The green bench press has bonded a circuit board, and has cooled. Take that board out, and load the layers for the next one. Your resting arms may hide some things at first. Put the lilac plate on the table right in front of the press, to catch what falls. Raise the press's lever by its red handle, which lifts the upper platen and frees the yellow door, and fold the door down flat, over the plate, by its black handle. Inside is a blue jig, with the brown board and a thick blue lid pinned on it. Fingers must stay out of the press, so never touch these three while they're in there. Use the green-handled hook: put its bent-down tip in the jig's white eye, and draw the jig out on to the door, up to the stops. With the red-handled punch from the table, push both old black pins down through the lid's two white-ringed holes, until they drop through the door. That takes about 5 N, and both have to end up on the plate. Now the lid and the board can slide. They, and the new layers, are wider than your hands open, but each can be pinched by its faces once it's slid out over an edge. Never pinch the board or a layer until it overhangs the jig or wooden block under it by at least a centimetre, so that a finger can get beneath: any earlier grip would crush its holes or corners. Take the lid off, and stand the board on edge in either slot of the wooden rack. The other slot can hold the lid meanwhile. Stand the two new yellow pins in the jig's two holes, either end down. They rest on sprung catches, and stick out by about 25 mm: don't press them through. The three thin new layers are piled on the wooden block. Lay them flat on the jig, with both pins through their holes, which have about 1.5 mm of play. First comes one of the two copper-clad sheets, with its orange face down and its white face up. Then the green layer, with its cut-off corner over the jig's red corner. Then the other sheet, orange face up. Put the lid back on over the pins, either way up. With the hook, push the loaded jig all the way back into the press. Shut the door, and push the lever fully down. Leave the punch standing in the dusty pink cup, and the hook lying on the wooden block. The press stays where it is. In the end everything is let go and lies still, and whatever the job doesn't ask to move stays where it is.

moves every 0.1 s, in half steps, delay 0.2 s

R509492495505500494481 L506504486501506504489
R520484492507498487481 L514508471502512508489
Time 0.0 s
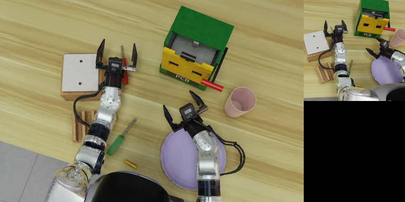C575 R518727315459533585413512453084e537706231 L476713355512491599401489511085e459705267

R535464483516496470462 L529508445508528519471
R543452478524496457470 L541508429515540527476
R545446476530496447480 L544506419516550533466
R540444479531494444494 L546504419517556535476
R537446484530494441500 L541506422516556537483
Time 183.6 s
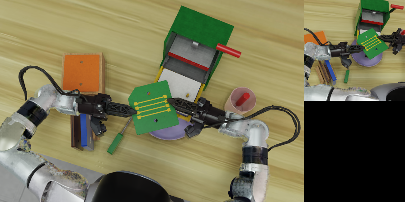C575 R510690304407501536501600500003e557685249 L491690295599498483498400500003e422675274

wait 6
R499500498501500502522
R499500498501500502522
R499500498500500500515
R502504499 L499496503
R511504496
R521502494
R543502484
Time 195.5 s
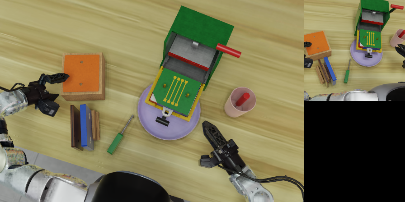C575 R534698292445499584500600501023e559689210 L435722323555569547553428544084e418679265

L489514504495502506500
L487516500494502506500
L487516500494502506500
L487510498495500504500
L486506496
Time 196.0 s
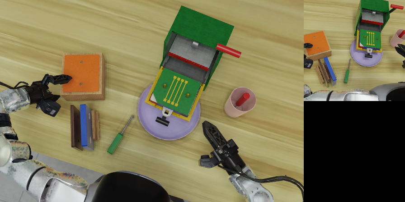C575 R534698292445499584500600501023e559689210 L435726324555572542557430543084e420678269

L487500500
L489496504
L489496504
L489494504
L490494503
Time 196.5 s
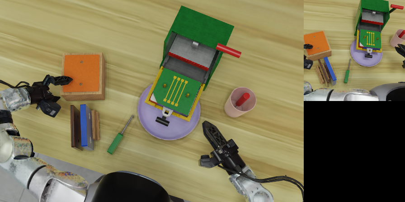C575 R534698292445499584500600501023e559689210 L435728323555573540558432545084e421678271

L495494504
L497496503
L499496503
hold
hold
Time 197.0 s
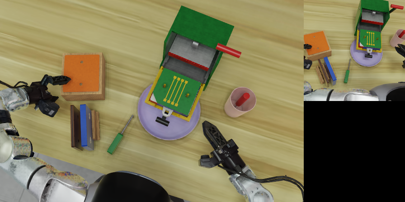C575 R534698292445499584500600501023e559689210 L434727323554574541558432545084e421678271

hold
hold
L501504502
L503506503
L506516506
L511524509
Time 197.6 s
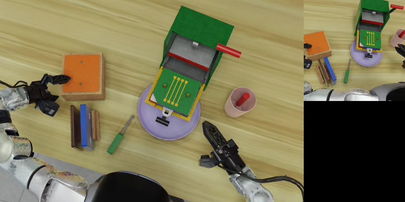C575 R534698292445499584500600501023e559689210 L434727324555573541558431545084e421678271

L511532509
L506538505497502503500
L502538499
L496536493497500505500
L495526491
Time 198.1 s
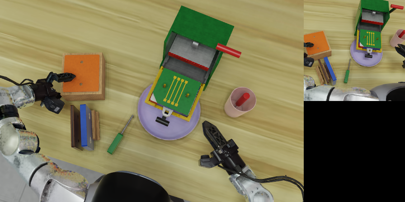C575 R534698292445499584500600501023e559689210 L437731327556572542557430543084e424679275

L498516494e506502505
L498514494
L498514492495502504500
L495514491495502504500
L491514486493502504500
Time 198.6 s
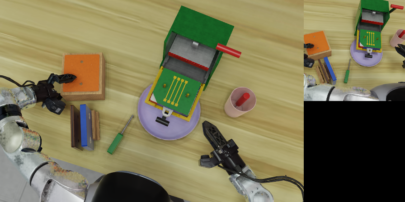C575 R534698292445499584500600501023e559689210 L437733327556571543557430543084e425679276

L487512479495502504500
L481512472495500504500
L477510467495500504500
L477510467495502504500
L477510467495502504500
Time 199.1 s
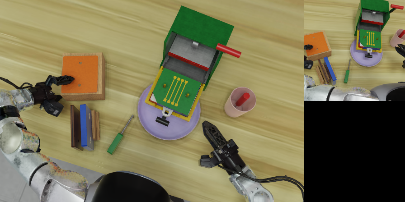C575 R534698292445499584500600501023e559689210 L435733325556571544556429542085e424679275

L475512466495502504500
L475510466495502504500
L475510466495500504500
L482510474495500504500
L491510484495500504500
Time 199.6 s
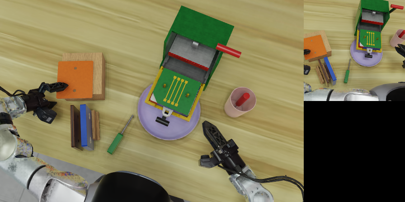C575 R534698292445499584500600501023e559689210 L430733320556571543556429542085e421678271

L495510491495500504500
L495510491495500504500
L495506489495500504500
L495502489495500504500
L495488491
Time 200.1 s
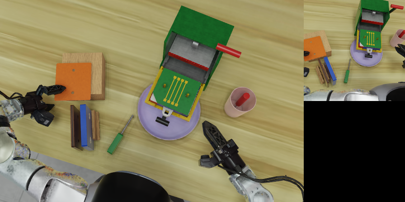C575 R534698292445499584500600501023e559689210 L429733318556571543557429543085e420678269

L498478494500500500500
L499478498516490485500
L504478505534482468500
L503474516546472461490
L502472520549468462490
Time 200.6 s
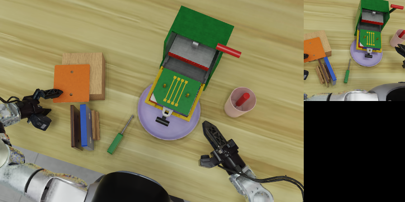C575 R534698292445499584500600501023e559689210 L427733314556568547552427544085e417679263

L500472515550466464479
L502470512550464466484
L501468504549462468471
L503464497549462470478
L505462488551466469473
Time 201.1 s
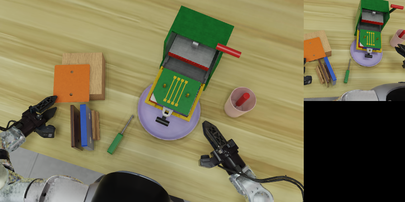C575 R534698292445499584500600501023e559689210 L428731313554537575524407529056e417685251

L506464477551468469483
L501474483534480481492
L500484492517492495500
L498490501508498500500
L499494498
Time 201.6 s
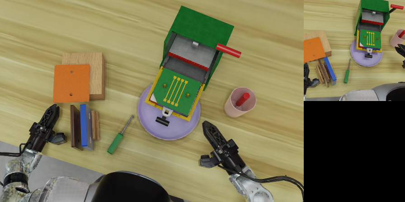C575 R534698292445499584500600501023e559689210 L430727310540503592500400503025e422693240

L499496498
L499496498
L499498498
R485498498500490500500 L501498502
R472494496500482500500 L502498506
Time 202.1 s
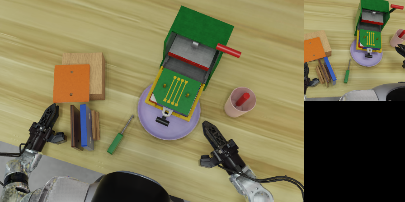C575 R534698292445499584500600501023e559689211 L429726310539500592500400500025e422693240

R438486490498462501500 L506498513
R416480484498448501500 L510500520
R398472475496436501500 L515498527
R394472468494432500500 L516496531499496498500
R432484475494454502500 L511498522
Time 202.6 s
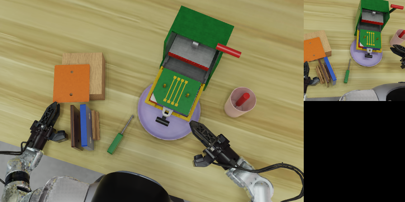C575 R522694291427499568501600503023e561688217 L430726312539501592501400500025e423694240

R468498485494480502500 L505498511
R494504494495496504500 L502496506
L501496504
R498496501 L501496504502500499476
R498496501 L501496502502500499476
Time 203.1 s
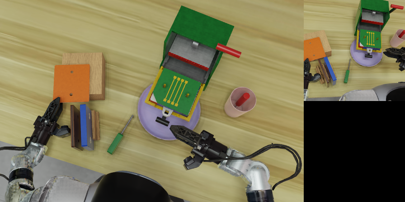C575 R512692287413500549501600500023e563687225 L432726315538501593500400501025e424695241

L501498502502500499490
hold
hold
hold
hold
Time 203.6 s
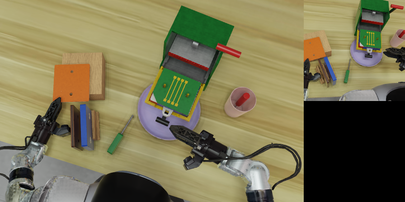C575 R511691287412500548500600500023e563688225 L432726315538500593500400500003e424695241

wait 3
L500494500
L500488500
L503470501
L499452503500502500498
L508410506497524499498
L517378507495544497498
L544372501496558493498
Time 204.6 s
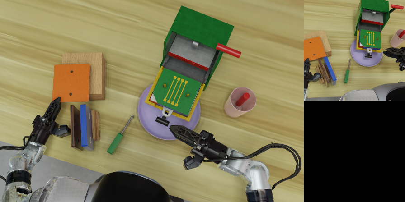C575 R511691287412499548499600500023e563688225 L432721315540503592501400503003e422692240

L563380493496562489498
L583402483500564487498
L591418476501564489498
L603440468503564491498
L612454463504566492498
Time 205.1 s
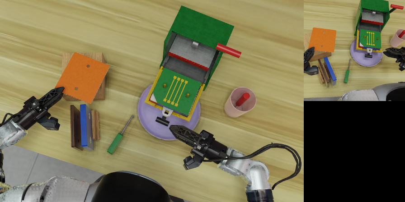C575 R511691287412499548499600500023e563688225 L444698314576504565501400505003e413678248

L624476455505566494498
L629492450504564501498
L632508447503560503498
L632514447502558506498
L583512464499536504498
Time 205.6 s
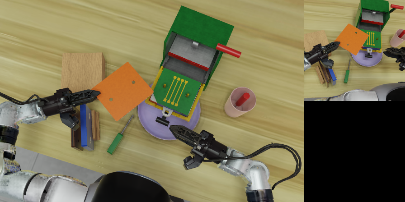C575 R511691287412499548499600500023e563688225 L471690307598498522498400500003e416679260

L533508479497516503498
L504500492
L502492499
L503490501
L503488501
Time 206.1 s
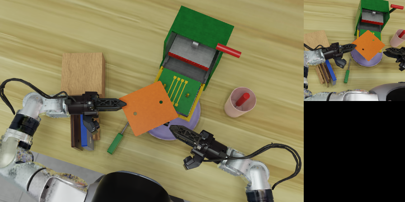C575 R511691287412499548499600500023e563688225 L484693301600501502501400501003e420682267

L503490501
L501492502
L501496502
hold
hold
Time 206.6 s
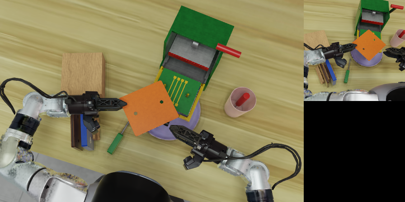C575 R511691287412499548499600500023e562688225 L485692301600500501500400501003e421682267

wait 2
R497500503
R495500504
R488502508
R483502512
R479500513
R480500508
R481500508
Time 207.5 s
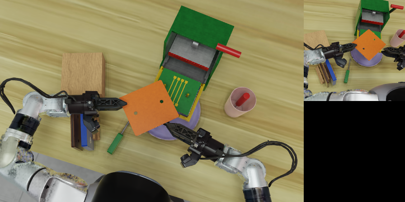C575 R509692289412499548499600500023e562689226 L485692301600500501500400500003e421682267

R483498507
R483498507
R483498507
R485498507
R490500503
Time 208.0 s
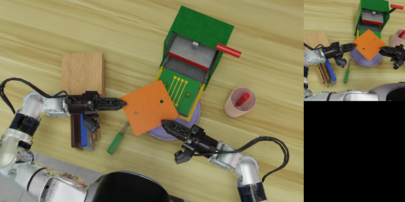C575 R506692291412500548500600500023e560690229 L485692301600500501500400500003e421682267

R496500499
hold
hold
R497500499502498499476
R497500499500498500476
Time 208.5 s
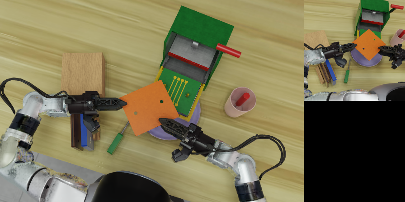C575 R504692291412500548499600500023e560691229 L485692301600500501500400500003e421682267

R498500501500500500489
R500500500
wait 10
L500500500500500500522
L500500500500500500522
L500500500500500500515
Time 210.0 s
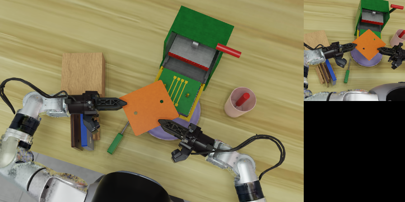C575 R504692291412500548499600500003e560691229 L485692301600500501500400500009e421682267

hold
R506500500
R513500500
R532500503
R547500504
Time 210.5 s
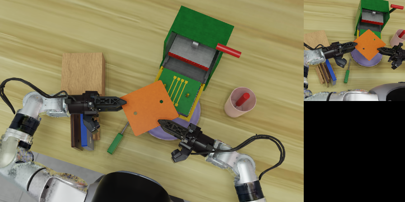C575 R504692291412499548499600500003e560691229 L485692301600500501500400500024e421682267

R540504515508522504498
R527506525514542510498
R515524535513560507498
R513536542507566502498
R514548544499568498498 L486496502503496503500
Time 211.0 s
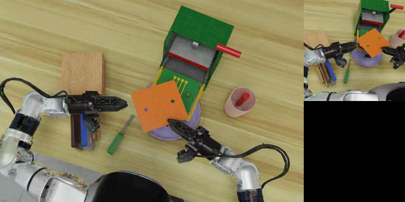C575 R510695294423493564493600503003e556694223 L485692301600500501500400500024e420682266

R516554543491568492498 L471494503506492505500
R512550540488568489498 L464494499517490520500
R512544540486568488498 L467494495528490535500
R511540536491548490498 L482500489534494548500
R510542532495526491498 L496502487534496550500
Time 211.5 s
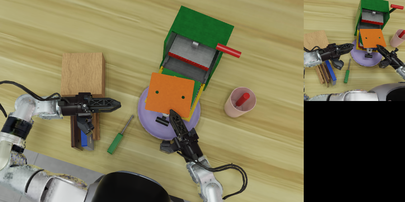C575 R513705302462498592494600500003e541704216 L480692301599509506510401496024e417678264

R503536518498508492498 L502508485533496553500
R495518506 L504512486532494555500
R489504499 L503512489531492553500
R487500498 L502512493531490551500
R489500497 L494516495528488550500
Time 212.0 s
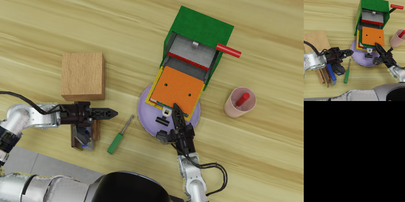C575 R516711307479502598497600497003e533707217 L478697296584552516554420475024e412666257

R489500497 L490520495524486549500
R491500499 L480524496520482550500
R494500500 L474526496518478553500
L464528499514474552500
L458530498511470549500
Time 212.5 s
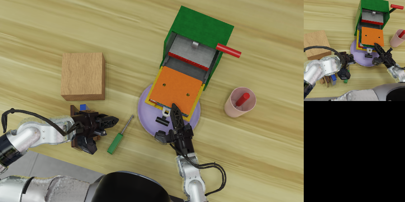C575 R514711307478502597498600498003e533707217 L475702294555576534583453470024e412662255

L458526500505474536500
L463520503502478527500
L456520507499476525500
L446522508497470530500
L424524511492460534500
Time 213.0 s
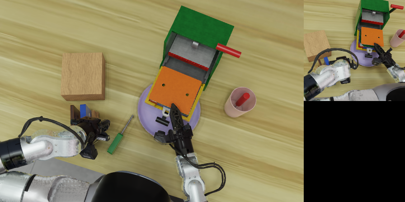C575 R514711307478502597498600498003e533707217 L468706294528585544596478482024e413657258

L405528511486452536500
L429522507488464523500
L460512506493480513500
L486504502497494503500
L490504501
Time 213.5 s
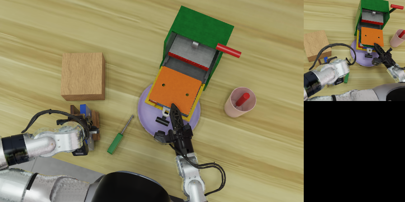C575 R514711307478502597498600498003e533707217 L454711296498591542600499507024e414654260

L492502502
L493502504
L495502504
hold
hold
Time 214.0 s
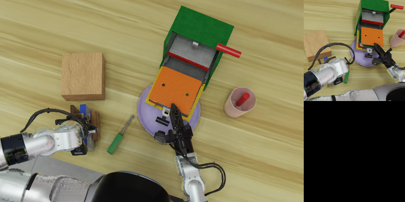C575 R514711307478502597498600498003e533707217 L453711296497591541600500509024e414655260

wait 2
R500502500
R502504499
R503506497
R505508496
R506508498
R504510499
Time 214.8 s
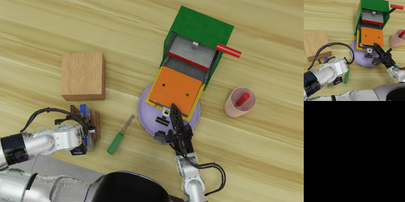C575 R514711307478501597498600498003e533707217 L453711296496591541600500509024e414655260

R504510501
R505508503
R506510505
R506510505
R504512505
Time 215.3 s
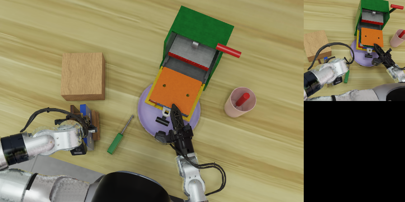C575 R515713307478501597498600498003e533707218 L453711296496591541600500509024e414655260

R503512503
R501514504
R501516502
R501510502
R500506500
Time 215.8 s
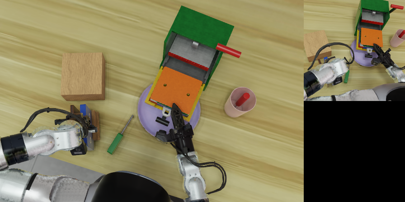C575 R515715308478501598499600499003e533707219 L453711296496591541600500509024e414655260

hold
hold
hold
R502500499498500501514 L500502500500500500505
R502498499498500501508 L501506502500500500505
L499512504
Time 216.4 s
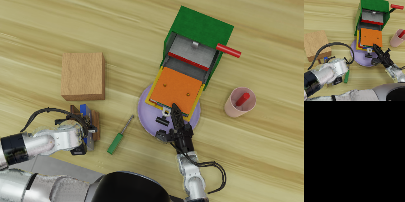C575 R515716309478502597499600498004e533707219 L453711296496591541600500509025e414654260

L499518509
R502502493 L499522511
R504502486 L500526513
R506502473 L500526513
R510500464 L500526515501494496500e528488531
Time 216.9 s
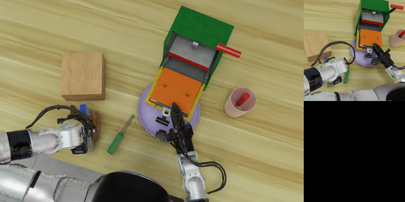C575 R515716308478502597498600498010e534707218 L452716297495592540600502507028e418648265

R512494457499498498500 L504512513503494495500e506506513
R512486457501494497500 L507498515505498496500
R511464474496476493513 L509490516507500496500
R512444490492458488513 L502494508
R513432507486454490512 L502496506502500499473
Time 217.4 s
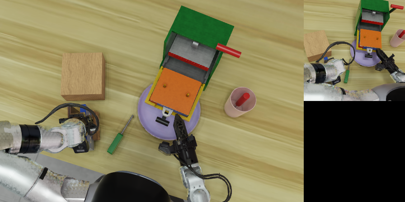C575 R517716300475505597500600495013e537704212 L452719298496592539600500510028e423645270

R512434511482460495506 L503498503500502500473
R515436516477470501509 L501498502500500500485e492510496
R520440519476476503507 L500498500500500500485e489514493
R524440524473482506500 L503498501502500499485
R532444528469488508500
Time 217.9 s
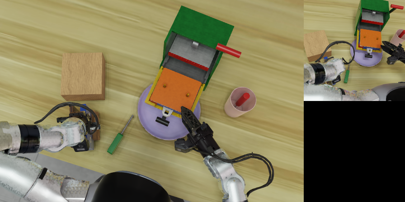C575 R520703302448519583511598484031e554697220 L452719299496592540599500510016e422646269

R539440532464496511500 L501494502
R545436536460500514500 L498492501
R555432544453510519500 L500482500
R563430549448516520500 L501474497
R573436553443524524500 L501470496
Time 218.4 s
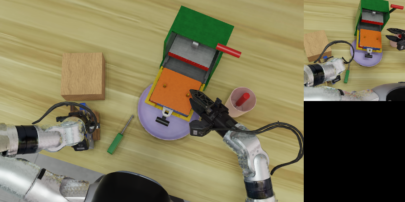C575 R525689309439536571509592461033e562686234 L452717300496591541599500510016e420647268

R580440555441532525500 L500470494
R587454551444540522500 L500466494
R588466548447546518500 L501460496
R598486545456554507500 L499472496
R608500544465558494500 L499488496
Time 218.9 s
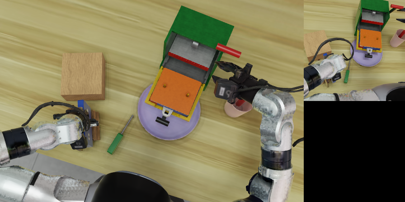C575 R539676320446556563487569429033e563671250 L452710300496591542599499511016e416650262

R580506528478540490500 L497498499
R545502511490522495500
R520496502498508501500
R509486503
R509484503
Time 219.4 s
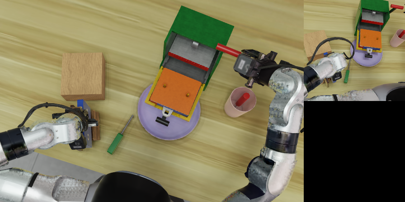C575 R553677327464570562468554422033e560663257 L453708299497591541600499509016e415651261

R507482502
R505486503
R504490501
R504494501
R502496499
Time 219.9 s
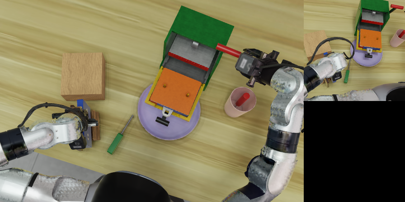C575 R554676327465569563467554423033e560662257 L453708299496591541600500510016e415651261

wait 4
L503500497496500495490
L505500494494496487490
L509502489487490471490
L514502485483486457490
L516500483478486448490
